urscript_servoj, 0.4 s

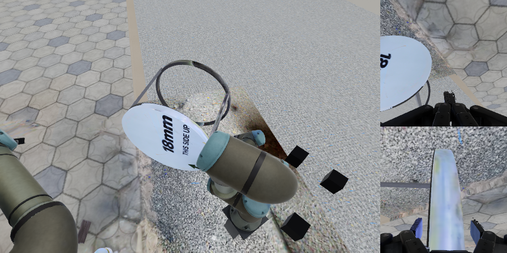R joints 23 -105 154 -124 -45 -109, 374 -301 386, 58 45 -68, -61 79 1, 71. L joints 110 -74 76 -111 -133 64, 644 440 716, 46 -55 -70, 77 64 0, 1. Camera -69 118 1321, 53 -34 -77, -54 -84 0
servoj([0.4051, -1.8340, 2.6863, -2.1711, -0.7843, -1.9083]) # right
rq_move(47) # right
servoj([1.9267, -1.2853, 1.3242, -1.9406, -2.3128, 1.1149]) # left
rq_move(253) # left

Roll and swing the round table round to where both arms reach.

servoj([0.4150, -1.8317, 2.6812, -2.1806, -0.7829, -1.8936]) # right
rq_move(49) # right
rq_move(254) # left
